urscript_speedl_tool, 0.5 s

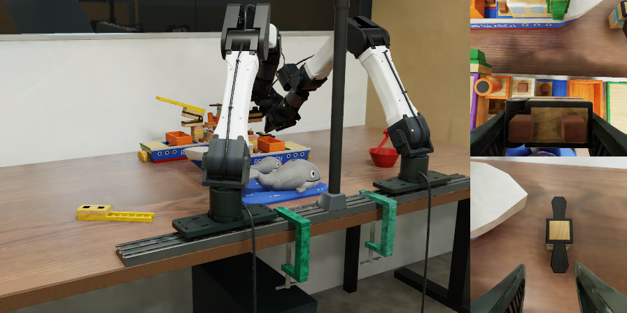R 123 304 1596, -39 73 56, 81 -1 58, 43. L 46 228 1404, -23 86 46, 89 -1 46, 63. Camera 379, 0 24 97, 100 0 0

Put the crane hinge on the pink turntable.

speedl(in_tool([0.000, 0.001, 0.003, 0.00, 0.00, 0.00]), a=5) # right
rq_move(143) # right
speedl(in_tool([0.002, 0.000, 0.000, -0.01, 0.01, 0.00]), a=5) # left
rq_move(120) # left
